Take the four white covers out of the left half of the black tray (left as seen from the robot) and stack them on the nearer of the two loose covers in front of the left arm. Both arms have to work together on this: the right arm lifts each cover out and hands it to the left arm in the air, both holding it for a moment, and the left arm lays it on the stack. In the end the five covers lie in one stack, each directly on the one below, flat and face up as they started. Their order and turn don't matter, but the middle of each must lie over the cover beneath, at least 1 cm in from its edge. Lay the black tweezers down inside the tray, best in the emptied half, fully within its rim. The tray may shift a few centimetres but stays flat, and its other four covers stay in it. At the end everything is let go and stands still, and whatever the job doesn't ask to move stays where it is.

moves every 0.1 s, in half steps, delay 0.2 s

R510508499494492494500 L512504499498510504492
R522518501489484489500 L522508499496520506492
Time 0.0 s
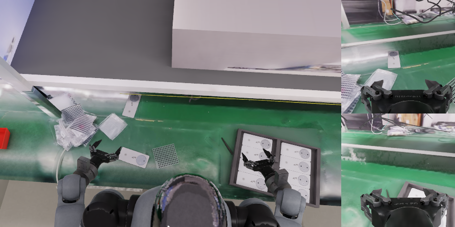C568 R594773312483557581598505517102e574736170 L429777328530557577594496466102e412727181

R536524504485478483500 L532514498495526510494
R540530502481476481500e626454528 L536518498493530512500e406462544
R544530503481474481500e630442534 L540516498491532511500e399454554
R542534499479472481500 L536518496493532512500
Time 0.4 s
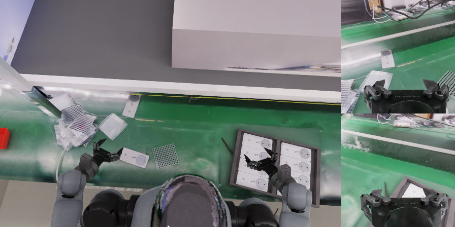C568 R597776312479564574596500527102e586734173 L432779328536560572589501455094e404726184

R542532501481474481500 L536518496493532512500
R542532501481474481500 L538516498493532512500
R542532499481474481500e592434559 L536514498493532512500e423460585
R542532499481474481500e586430563 L536516498493532512500e423452593
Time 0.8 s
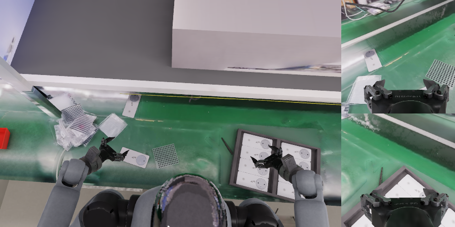C568 R606783313475577558587492548102e612722183 L442782327547568556574506433094e384718199

R542532499479472479500 L534518496493532512500
R542532499479474479500 L536518498493530512500
R540532500481474481500 L536516498493530512500
R540532500481474481500 L536516498493532512500e453442621
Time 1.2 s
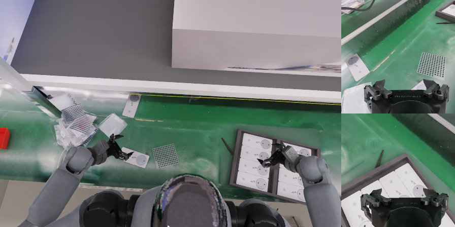C568 R614789314478588542575488565102e629710196 L450785326552575541555508417094e370710218

R544532499479474481500 L534516498491532513500e460426635
R542532499479472481500 L532518498493532512500
R544532499481474481500 L530516500495532512500
R542532497481474481500 L530518498493532514500
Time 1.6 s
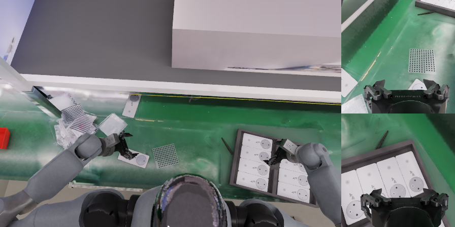C568 R622795315483595525559489580102e639699212 L458788325553582524533507406094e362697244

R540530498481476483500 L528516500493528514500
R534526498483480485500 L520514501495524510500
R528520498487484487500 L516512499496520508500
R514512497492490492500 L508508502498510506500
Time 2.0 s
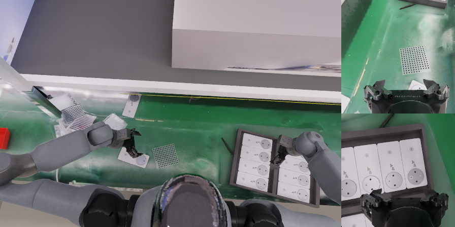C568 R629800316493599510542494590102e644689228 L465791325549587509511504401094e364678273

R512510499494492494500 L508506502498508504500
R514510499494492494500 L510506499496510504500
R514510499494492494500 L510504501498510504500
R510510497494494496500 L508504502498508502500
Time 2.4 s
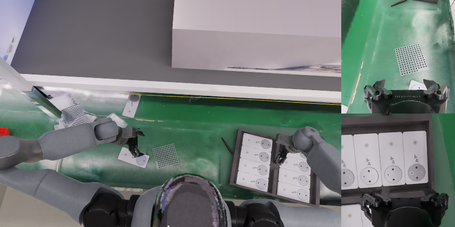C568 R633803316498600504535497594102e645684238 L467793324546589503502503400094e369672285

R510508497494494496500 L508504500498506502500
R510508499496494496500 L506504502498506502500e522478531
R510508499496494494500 L508504500498508502500e524478533
R508508498496494496500 L502504504500506504500
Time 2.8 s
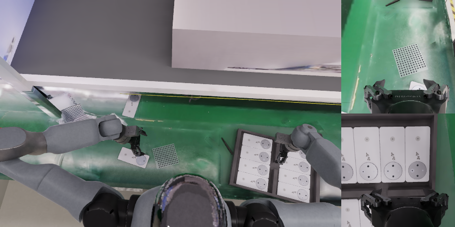C568 R634805316501600500530500595102e644682243 L469794324544590499496501400094e373669291

R504504498
R504502498
hold
hold
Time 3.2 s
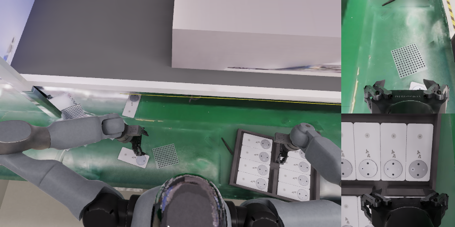C568 R635806316503600498527501596102e644681246 L470794324543590497492501400094e376667295

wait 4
R493506488
R487514477500502500500
R480518469500504500500
R480518471
R487510483
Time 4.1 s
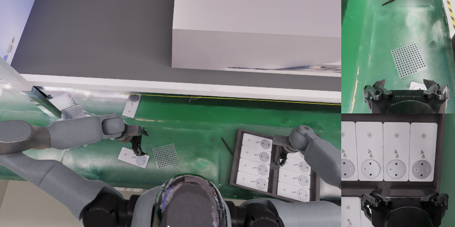C568 R635807314503600498528501596102e644681245 L470794324543590497493501400094e376667295

R496516494
R498522500
R500522498
R502518498
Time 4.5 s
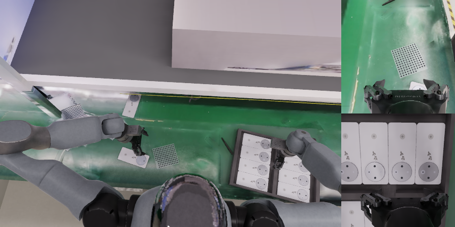C568 R633810311503600498529501596102e644682243 L470794324543590497493501400094e376667295

R502514498
R500512498
R500512500
R500510500
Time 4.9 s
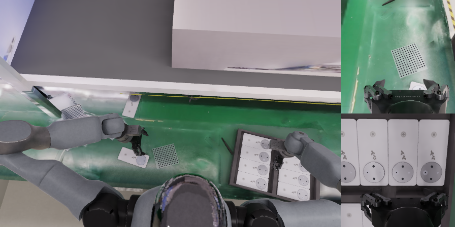C568 R633814310503600498529501596102e644682247 L470794324543590497493501400094e376667295

R500508500
R500508502
R500504502
hold
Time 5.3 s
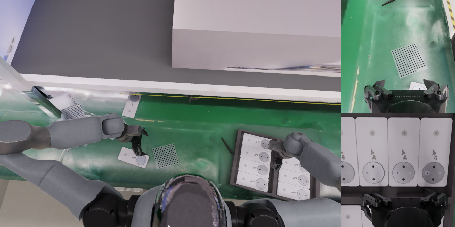C568 R633816310503600498529501596103e644682249 L470794324543590497493501400094e376667295

R500500500
hold
hold
hold
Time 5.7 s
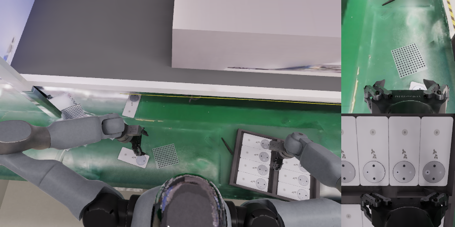C568 R633816309503600497529501596103e644682248 L470794324543590497493501400094e376667295

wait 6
R500502500
R500504500
hold
hold
hold
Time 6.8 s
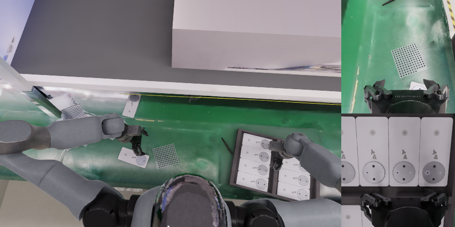C568 R633816309503600498529501596103e644682248 L470794324543590497493501400094e376667295

hold
R500504500
R500504500
hold
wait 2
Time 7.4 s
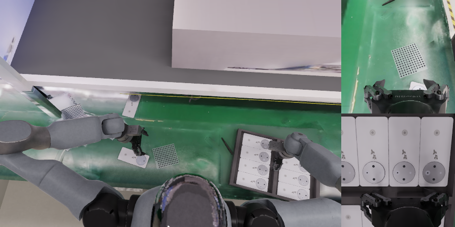C568 R633816309503600498529501596103e644682249 L470794324543590497493501400094e376667295

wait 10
R498502502
R496500506500502500500
R487500509
R483500509
R479500511
R479500511
R475500512
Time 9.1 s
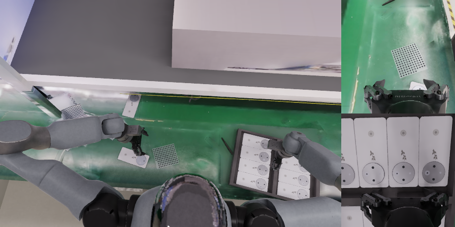C568 R633816310505600496531502595103e644682250 L470794324543590497493501400094e376667295

R471498514
R467498514502496504500
R463498514502496504500
R484500503
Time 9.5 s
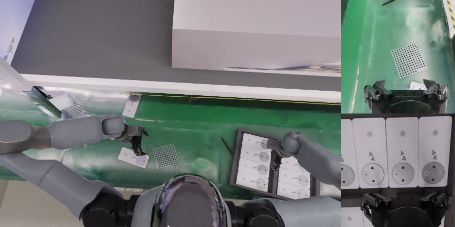C568 R631816311505600497531502595103e644682251 L470794324543590497493501400094e376667295

R490500501
R490500501
R490500501
R490500501
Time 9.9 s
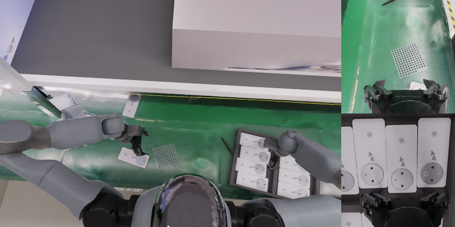C568 R628816312505600497530501595103e644681253 L470794324543590497493501400094e376667295

R490500501
R490500501
R490500501
R490500501
R490500501
R490500501
R490500501
R490500501
R490500501
R494496500
R498494498
R500492498505498516500
R502492500508498530500
R512494499508502532500
R512492501510502529500
R514494503507502516500
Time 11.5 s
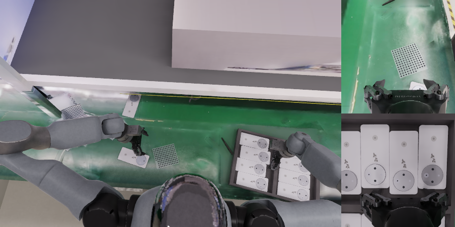C568 R627815311489599501528503596103e644683246 L470794324543590497493501400094e376667295

R512498501
hold
hold
hold
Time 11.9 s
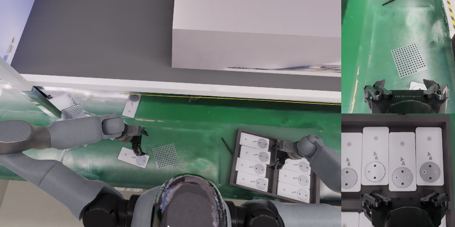C568 R629814311479598504528502596103e645684241 L470794324543590497493501400094e376667295

R500498502500500500460 L508500496
R502498502500500500460 L514502493500498500500
R502500500500500500464 L521502489498496500500
R502500500500500500483 L525504488498496502500
R500500500500500500486 L527502488500498502500
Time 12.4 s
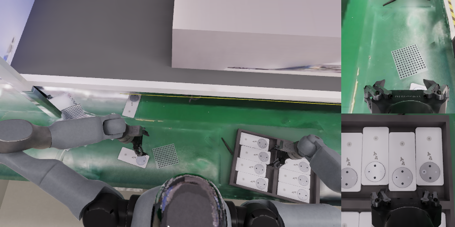C568 R630814311479598504528502596072e645684241 L471794324543590498494501400094e377667297

R500500500500500500486 L525502486500498502500
R504488500500500500486 L525504486500496500500e526486527
R506476498 L527504486500496500500e530482530
R506454500 L523502487500498502500
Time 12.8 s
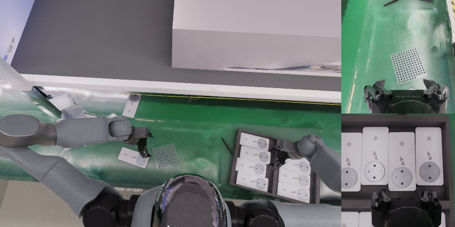C568 R630813311479598504528502596071e645685240 L477795322542591499497500400094e380667301

R504436500 L523502487498498502500
R483446509502498500490 L525502486498496502500
R461466512502494500490 L525504488e532488528
R442478509502490500490 L527504486500498500500e538482532
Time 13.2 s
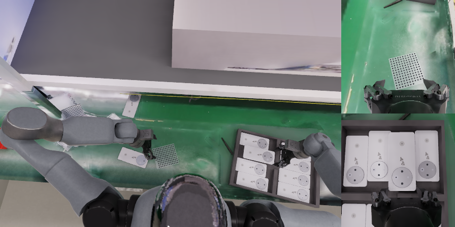C568 R631804310479598503528503596071e644687232 L482796320540591500501500400094e385665307

R434484510502490502490 L523504489500496502500
R428490510500488502490 L523502487
R427494512500488500490 L525502486500498500500
R426498508498488500490 L525504488500496502500e542484528
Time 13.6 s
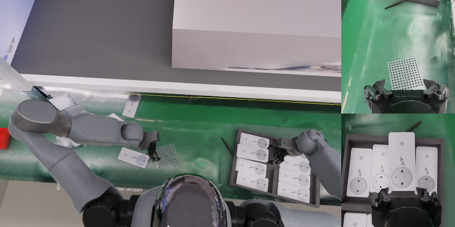C568 R622800312479598503523502597071e644687231 L486797319539592502504500400094e391664312

R426500504498488500490 L525504486500496502500e550476531
R428502506500488500490 L523502491500498502500
R426502504498488500490 L523504489498496502500
R428502504498488500490 L525504490
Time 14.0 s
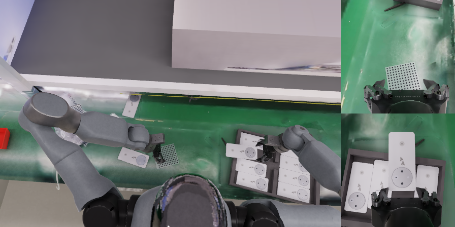C568 R606799315479598502515501599071e644683241 L492797316538592503507500400094e399662318

R428500508500486500490 L525504490500496500500e545486523
R428500506500488500490 L524504493e552482525
R428500506500488500490 L522504493502498502500
R428502506498488500490 L524506495500496502500
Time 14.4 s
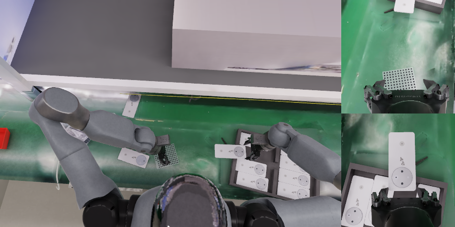C568 R593799317479598500508502600071e644680251 L497798315538593503510500400094e405662322

R428502508498488500490 L528506492498496502500
R428500508500488500490 L526506498e545496519
R428500506500488500490 L526508498500496500500e547492517
R428500506500488500490 L522508503502496502500
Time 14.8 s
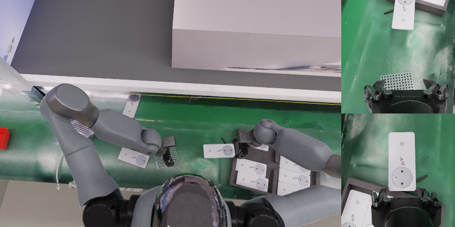C568 R577799320479598498500502600071e640677266 L503799313536593504513500401094e414662326

R428502508500488500490 L522510503500496502500
R428502506500488500490e464492572 L526510502500496502500
R428500504500488500490e460490571 L524510507
R460500498498492498490 L514504503
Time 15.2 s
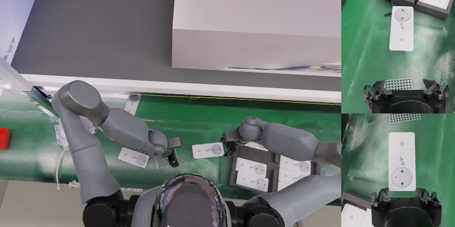C568 R562799322479598497492502600071e635677279 L507801313535594506516500401094e422662329

R464500496498492500490 L510506505500496500500e524494505
R458502497500492500490 L514508503e530496506
R456500499500492500490 L514506507
R474500496 L508502506
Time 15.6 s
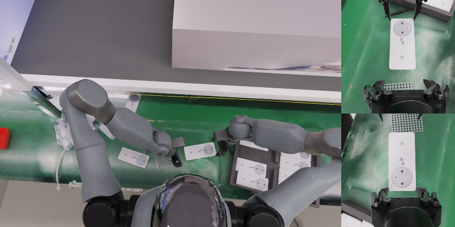C568 R553799322479598495486502599071e629676288 L511803314534594506518500402094e426664331

R480500495e479484523 L508502502
R480500493e477480525 L508504502
R480500495 L508504502
R484500495 L506502502
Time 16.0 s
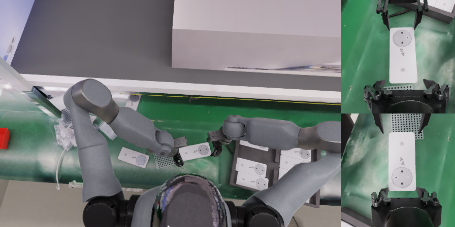C568 R546799322479598494484502599071e626675293 L513804315534594506518500402094e429664332

R486500495 L506502502
R488500495e481482517 L506502502
R488500495e477476519 L504502502
R492500496 L504502502
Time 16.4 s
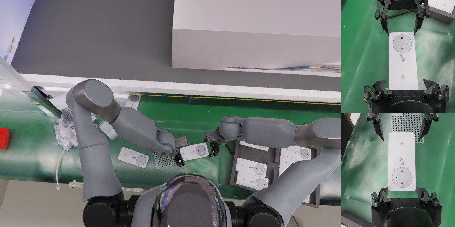C568 R544799322479598494484502599071e623674296 L514804315534594506518500402094e430665332

R490500495 L504500502
R492500494
R496502496e485484511
Re487484509
